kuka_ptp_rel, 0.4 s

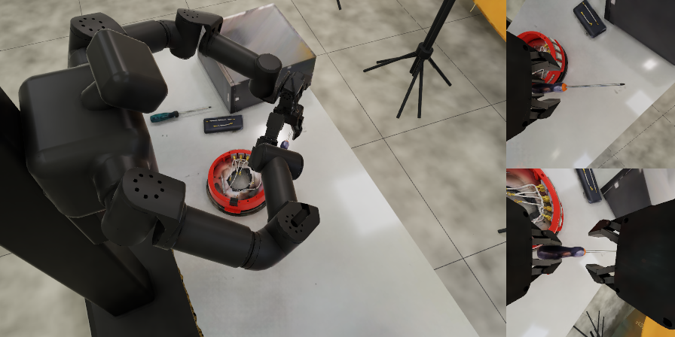R joints -61 -26 89 -97 -86 39 -41, 438 39 126, 48 33 -82, 69 -72 11, 30. L joints -69 30 -85 -79 163 -1 79, 488 97 166, -5 -5 -100, 66 -75 0, 60. Camera 81 -566 1189, 21 48 -85, 92 -39 0

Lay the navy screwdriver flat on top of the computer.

R: PTP_REL {A1 0.70, A2 1.09, A3 -0.60, A4 0.20, A5 -0.65, A6 -0.31, A7 -2.44}
R: GRIP(0.0)
L: GRIP(59.6)
